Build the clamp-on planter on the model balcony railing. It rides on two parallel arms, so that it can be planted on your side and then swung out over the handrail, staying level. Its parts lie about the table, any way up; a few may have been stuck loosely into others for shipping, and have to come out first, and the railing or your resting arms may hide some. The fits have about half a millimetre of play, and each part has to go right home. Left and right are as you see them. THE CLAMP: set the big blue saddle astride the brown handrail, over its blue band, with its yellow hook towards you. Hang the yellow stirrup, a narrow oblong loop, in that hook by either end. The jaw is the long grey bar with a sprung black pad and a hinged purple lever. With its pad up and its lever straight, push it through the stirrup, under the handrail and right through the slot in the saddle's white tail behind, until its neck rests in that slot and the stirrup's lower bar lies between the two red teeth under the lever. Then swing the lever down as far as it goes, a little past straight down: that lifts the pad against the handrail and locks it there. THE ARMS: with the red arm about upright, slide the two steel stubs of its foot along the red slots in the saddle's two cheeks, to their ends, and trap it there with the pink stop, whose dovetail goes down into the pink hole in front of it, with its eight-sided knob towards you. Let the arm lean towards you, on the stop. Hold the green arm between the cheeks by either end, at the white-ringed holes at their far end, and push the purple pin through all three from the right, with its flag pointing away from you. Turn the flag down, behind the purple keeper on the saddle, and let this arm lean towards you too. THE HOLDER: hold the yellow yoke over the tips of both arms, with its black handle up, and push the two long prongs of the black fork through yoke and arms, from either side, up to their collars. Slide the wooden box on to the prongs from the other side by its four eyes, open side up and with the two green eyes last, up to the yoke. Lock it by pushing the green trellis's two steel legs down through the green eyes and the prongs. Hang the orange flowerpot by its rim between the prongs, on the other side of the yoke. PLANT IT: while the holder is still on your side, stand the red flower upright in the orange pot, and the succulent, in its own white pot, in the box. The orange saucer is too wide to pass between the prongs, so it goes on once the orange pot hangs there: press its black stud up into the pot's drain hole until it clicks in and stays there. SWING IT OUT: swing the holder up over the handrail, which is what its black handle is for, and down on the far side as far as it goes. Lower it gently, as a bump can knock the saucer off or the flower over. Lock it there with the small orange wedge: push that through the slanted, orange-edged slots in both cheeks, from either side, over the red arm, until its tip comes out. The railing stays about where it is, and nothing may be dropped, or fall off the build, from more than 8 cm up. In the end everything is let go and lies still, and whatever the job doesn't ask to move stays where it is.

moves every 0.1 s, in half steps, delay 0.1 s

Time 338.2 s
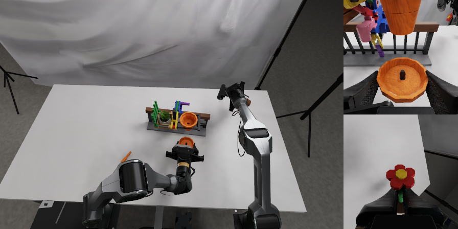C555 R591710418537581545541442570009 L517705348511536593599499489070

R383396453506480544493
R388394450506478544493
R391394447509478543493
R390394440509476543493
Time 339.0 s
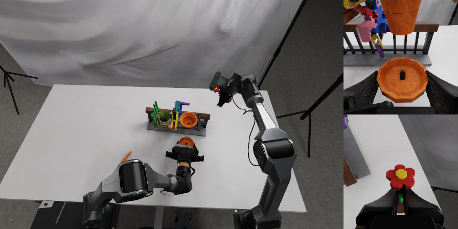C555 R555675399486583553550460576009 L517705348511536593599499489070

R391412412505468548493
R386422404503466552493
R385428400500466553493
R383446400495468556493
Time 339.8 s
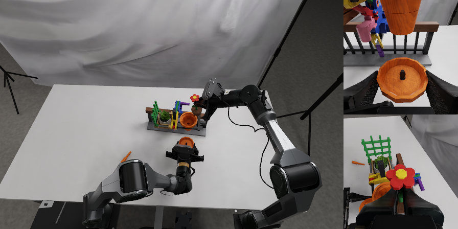C555 R519656367429561535539493592009 L517705348511536593599499489070

R474534486495480515493
R490524500501484506493
R499516506502492502493
R500506508
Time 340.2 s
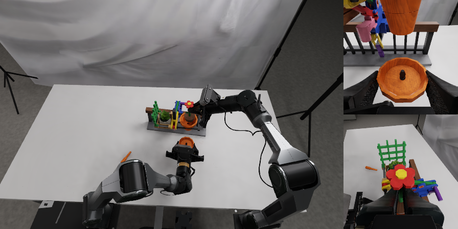C555 R515659363422556527531498595009 L517705348511536593599499489070

R498500508
R498500508
R498500508
R501500506
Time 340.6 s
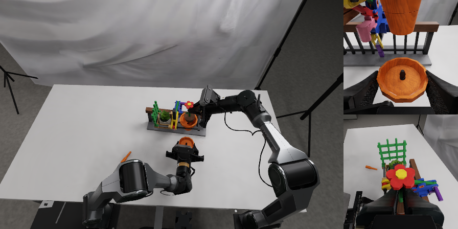C555 R515660363421556526531498595009 L517705348511536593599499489070

R501500504
hold
hold
hold
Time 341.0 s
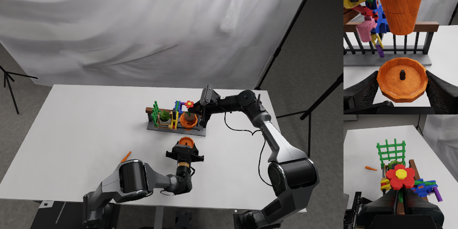C555 R515660363421555527531498595009 L517705348511536593599499489070

hold
R498504502
R496510501
R494516501
R494520501498500502493
R494516499
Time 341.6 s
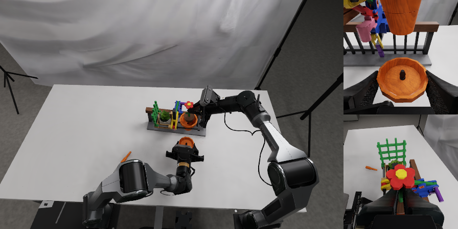C555 R514661363421555526530499595009 L517705348511536593599499489070

R494516501
R496518501
R498520502
R498516502
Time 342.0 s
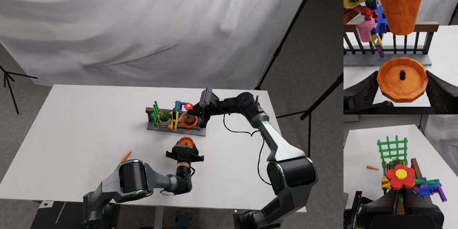C555 R514663363420555525530500596009 L517705348511536593599499489070

R498516502
R498518502
R498518502
R498518502
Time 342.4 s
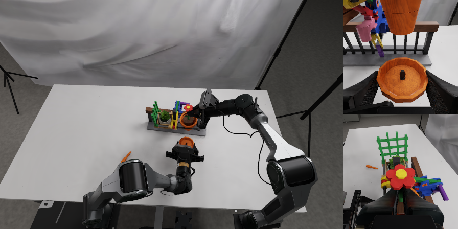C555 R514665363420555525529500596009 L517705348511536593599499489070

R500516502
R500516502
R500516502
R500516502
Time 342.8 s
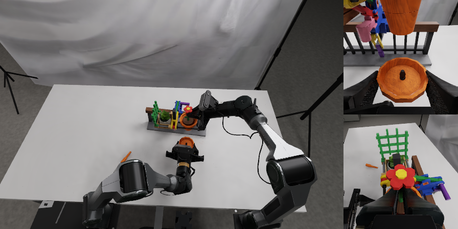C555 R514667363420555525529500596009 L517705348511536593599499489070

R500518502
R500518502
R500518502
R500514502
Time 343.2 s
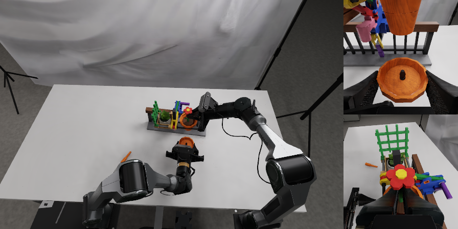C555 R514670363420554525529500596009 L517705348511536593599499489070

R500508502
R500506502
R500506502
R500506502
R500506502
R500506502
